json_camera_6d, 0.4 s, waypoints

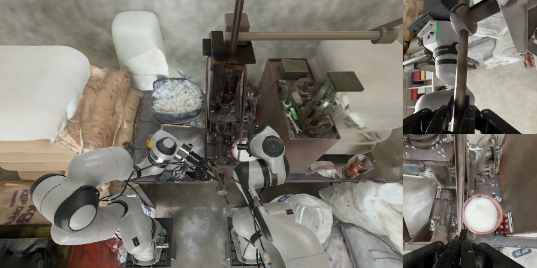R 222 61 1006, -1 6 100, 100 0 1, 1. L 76 207 989, 82 57 4, 52 -77 38, 21. Camera 1266, 0 -54 -84
{"right": {"position": [0.222, 0.061, 1.006], "rotation": [-0.004, -0.998, 0.058, 1.000, -0.004, 0.006], "gripper": 0.001}, "left": {"position": [0.076, 0.207, 0.989], "rotation": [-0.247, 0.287, 0.926, 0.516, -0.769, 0.376], "gripper": 0.021}}

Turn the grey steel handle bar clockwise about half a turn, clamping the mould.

{"right": {"position": [0.222, 0.061, 1.006], "rotation": [-0.004, -0.998, 0.058, 1.000, -0.003, 0.006], "gripper": 0.000}, "left": {"position": [0.137, 0.215, 0.994], "rotation": [-0.388, 0.453, 0.803, 0.302, -0.761, 0.575], "gripper": 0.000}}
